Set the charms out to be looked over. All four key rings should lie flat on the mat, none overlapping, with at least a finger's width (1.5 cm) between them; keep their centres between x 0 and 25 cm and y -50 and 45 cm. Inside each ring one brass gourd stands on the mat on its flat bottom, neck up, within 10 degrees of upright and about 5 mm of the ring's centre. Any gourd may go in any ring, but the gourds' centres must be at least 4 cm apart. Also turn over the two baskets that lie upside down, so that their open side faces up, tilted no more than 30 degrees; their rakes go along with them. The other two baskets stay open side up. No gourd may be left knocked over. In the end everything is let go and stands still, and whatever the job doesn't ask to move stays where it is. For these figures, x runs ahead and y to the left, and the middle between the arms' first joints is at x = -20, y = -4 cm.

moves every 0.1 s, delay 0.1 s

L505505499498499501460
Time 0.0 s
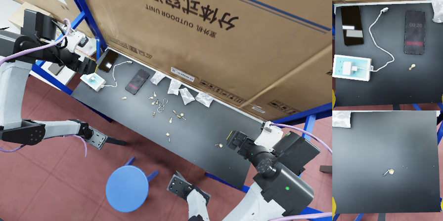C575 R576639255521588542588502452093 L421636338525588540586499449093

L510510497497499502460
L520520495493498504460
L527527494491496505469
L522523497492495504480
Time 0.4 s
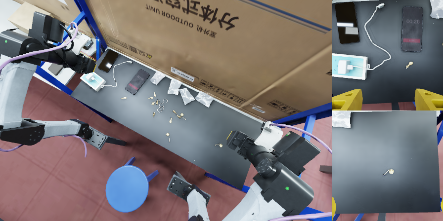C575 R576639255521588542588502452093 L427640335523591535585499447029

L520524497492492505495
L521525497492491505500
L526529495491492506500
L529532494489492506500
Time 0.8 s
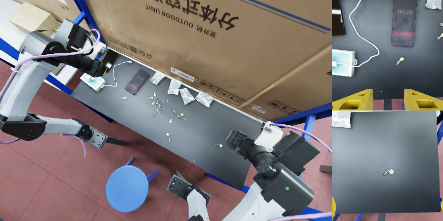C575 R576639255521588542588502452093 L434647333518594527586498450024

L528531494490491506500
L528531494490491506500
L528531492490491506500
L528531492489491506500
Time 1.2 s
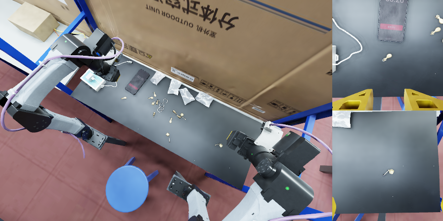C575 R576639255521588542588502452093 L445657331511598517588498453024

L527530492489492506500
L528528492489492506500
L531525492490493505500
L532523491490493504500
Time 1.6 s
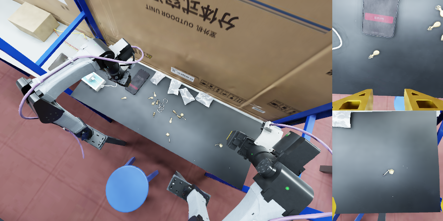C575 R576639255521588542588502452093 L454669329503600506591500458024

L533524489489493503500
L533525487487493503500
L533525486487493503500
L533525485486494504500
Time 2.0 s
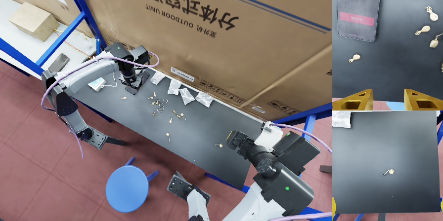C575 R576639255521588542588502452093 L466679328498600496593500462024

L532525483485494505500
L529524482485494505500
L525525479483494507500
L522525477482494508500
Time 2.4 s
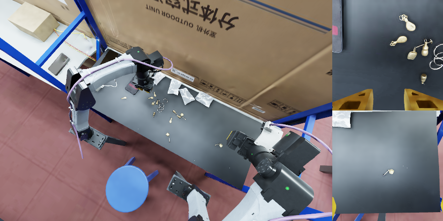C575 R576639255521588542588502452093 L477688327498599488594498465024

L516519479484495507500
L511517478484495508500
L508513478485495508500
L507511479486496508500
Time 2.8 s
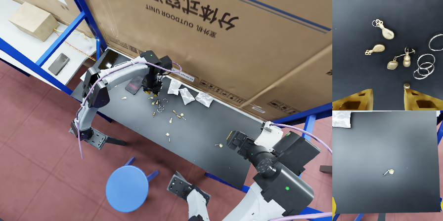C575 R576639255521588542588502452093 L486696325496598479595497468024

L500508479488497508500
L497507479489497508500
L495506481489497507500
L497506483490498507500
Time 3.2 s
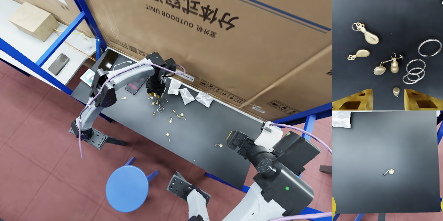C575 R576639255521588542588502452093 L490699324496596473595496471024

L496507483490498507500
L495505484491498507500
L492505484491498507500
L491506485492499507500
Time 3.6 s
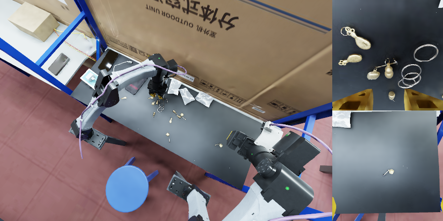C575 R576639255521588542588502452093 L491702323496596471596496471024

L491508485492499507500
L491508485493499507500
L491507485493499507500
L491506485493499507500
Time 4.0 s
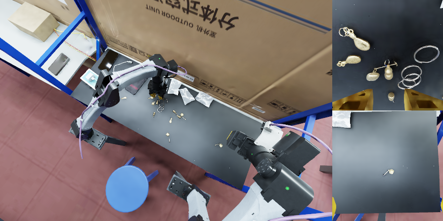C575 R576639255521588542588502452093 L492702323495596471596496471024

L491506486493499507500
L491506486493499507500
L491506486493499507500
L491504487493499506500
L492500490495499505500
L494497494497499503500
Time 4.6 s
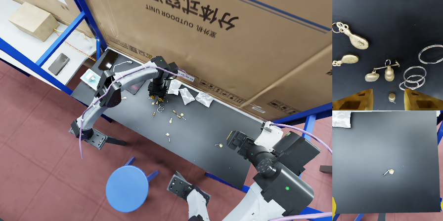C575 R576639255521588542588502452093 L491705321492594467596498472024

L496497497
L498498498
hold
hold
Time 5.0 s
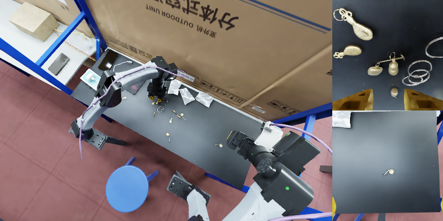C575 R576639255521588542588502452093 L489704319490593465596500473024

hold
L501503501
L502507501500499498500
L503511500
L505514500
L509512503502498496500
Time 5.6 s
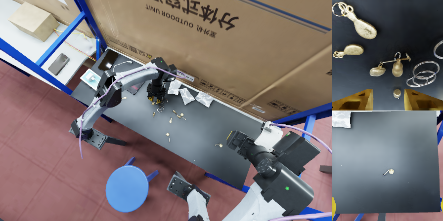C575 R576639255521588542588502452093 L488706318488592463596501473024

L510512504503499496500
L510511504502499496500
L509510504502499496500
L507510504502499497500
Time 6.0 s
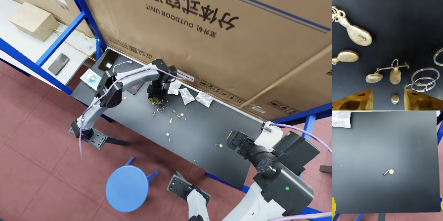C575 R576639255521588542588502452093 L489708318490592463597500474024

L506511504502500497500
L506510504502500497500
L507510504502500497500
L507510504502500497500
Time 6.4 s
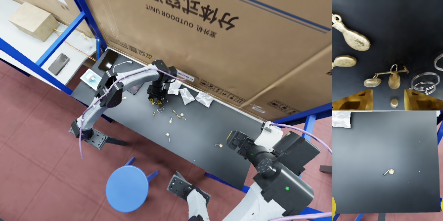C575 R576639255521588542588502452093 L489709318490592463597501475024

L506510504502500497500
L505511504
L505510504
L506508504502500498500
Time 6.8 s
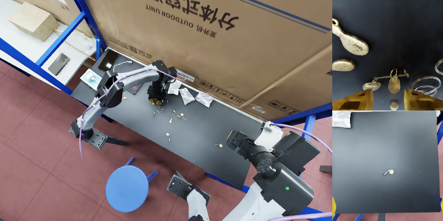C575 R576639255521588542588502452093 L489710318490592463597500475024

L506507504
L506507504
L506507505
L505506505
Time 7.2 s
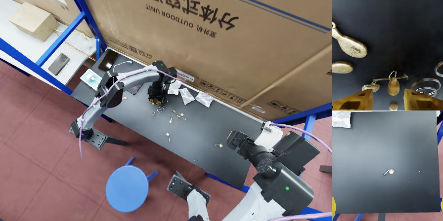C575 R576639255521588542588502452093 L489711318490592463597500475024

L505503504
L504500503
L503500503
L502500502
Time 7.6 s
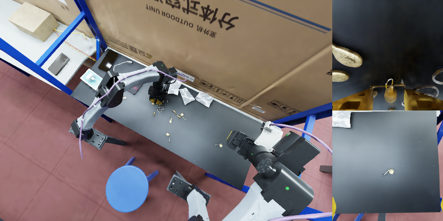C575 R576639255521588542588502452093 L490712318491593464597500475024

L502500502
L501500502
hold
hold
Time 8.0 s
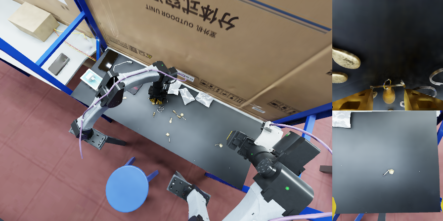C575 R576639255521588542588502452093 L490712319492593464597499475024

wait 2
L500500501500500500495
L500500501500500500495
L499500501500500500494
L499500500500500500494
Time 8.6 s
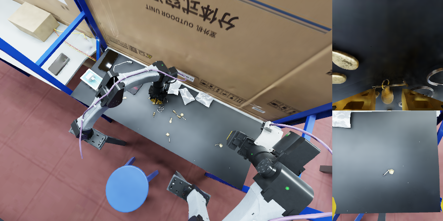C575 R576639255521588542588502452093 L491712319492593464597499475018

L499500500500500500494
L498500500500500500495
L498500500500500500495
L498500500500500500495
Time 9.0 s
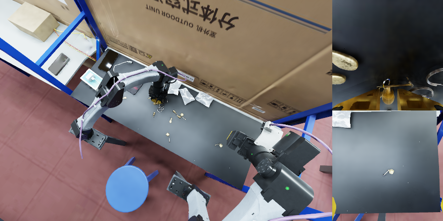C575 R576639255521588542588502452093 L491712319492593465597498475010

L498500499500500501495
L498500499500500501495
L498500499500500501495
L498492499500500501507
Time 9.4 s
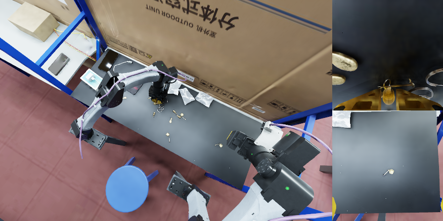C575 R576639255521588542588502452093 L491712319492593465597498475009

L498485499
L499474499505500500500
L500464498510500498500
L503461497517500496500
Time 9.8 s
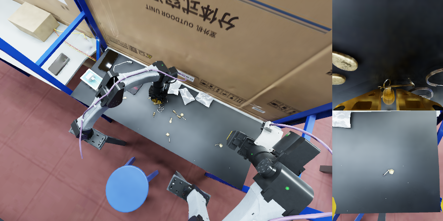C575 R576639255521588542588502452093 L491712319492594466597499475009

L506459497523500493500
L512465500528500490500
L515472505530499488500
L517479508531498488500
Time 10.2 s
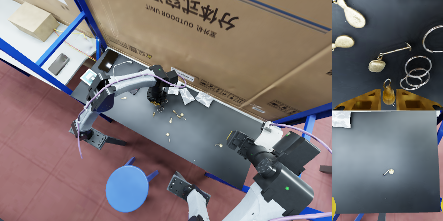C575 R576639255521588542588502452093 L490705315493598483596502473009

L519481511531498487500
L520481512532498486500
L521479513532497485500
L522477513533497484500
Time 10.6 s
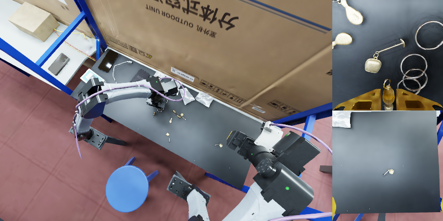C575 R576639255521588542588502452093 L490706313498599511596505471009

L523475513533497483500
L523474513533497483500
L523472513533497483500
L523471513533497482500
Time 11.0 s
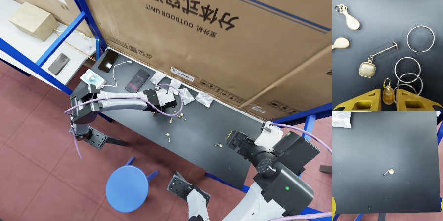C575 R576639255521588542588502452093 L492707312504594534595506471009

L523470512534497482500
L522469512533497481500
L523468511533497481500
L522467511532497481500
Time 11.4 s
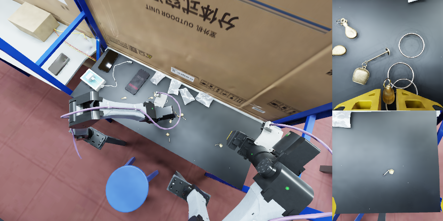C575 R576639255521588542588502452093 L494708312511581557595508470009

L522466510531497481500
L520469509528497482500
L517473508525497484500
L515479507521497487500
